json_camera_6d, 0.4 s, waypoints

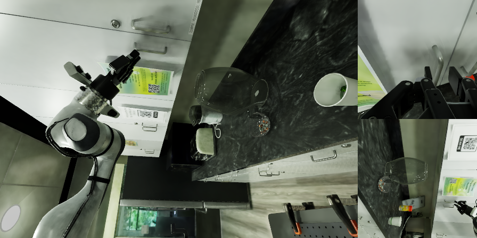R -139 -202 555, 64 -76 14, 15 -7 -99, 31. Camera 552, -99 -9 -13
{"arm": {"position": [-0.139, -0.202, 0.555], "rotation": [-0.758, -0.648, -0.069, 0.145, -0.065, -0.987], "gripper": 0.031}}

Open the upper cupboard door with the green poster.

{"arm": {"position": [-0.129, -0.224, 0.556], "rotation": [-0.763, -0.642, -0.070, 0.133, -0.049, -0.990], "gripper": 0.031}}
